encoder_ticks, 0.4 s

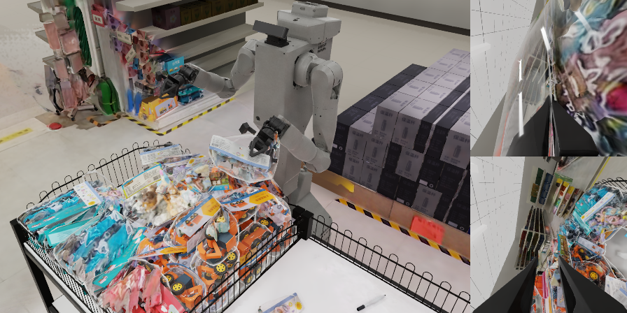R joints 22 -37 -33 139 -129 -13 -42, 469 -381 616, 97 17 -17, -10 -36 -93, 35. L joints 0 5 -4 -136 -78 37 45, 550 241 595, 97 20 -11, -1 -48 -88, 2. Camera 1569 1067 1482, -62 -55 -56, -67 75 0
2304,1627,1668,3630,586,1904,1575,35,2054,2110,1999,504,1160,2463,2563,2

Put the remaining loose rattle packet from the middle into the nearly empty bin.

2303,1628,1668,3630,586,1904,1575,36,2053,2087,2079,515,1128,2468,2596,0
